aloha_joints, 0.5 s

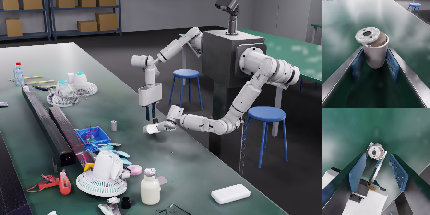R joints -39 81 44 -93 47 121 116, 365 -201 101, -1 -1 -100, -87 -50 2, 39. L joints -110 -111 148 -57 -57 36 58, 363 -196 23, 0 -89 -45, -100 0 0, 31. Camera 991 1675 880, -32 -88 -34, -94 34 0
[-1.928, -1.939, 2.588, -0.989, -0.992, 0.628, 1.019, 0.33, -0.677, 1.412, 0.771, -1.624, 0.817, 2.119, 2.025, 0.41]

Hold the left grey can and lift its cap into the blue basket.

[-1.928, -1.939, 2.588, -0.989, -0.992, 0.628, 1.019, 0.26, -0.672, 1.439, 0.756, -1.524, 0.801, 2.100, 1.984, 0.38]
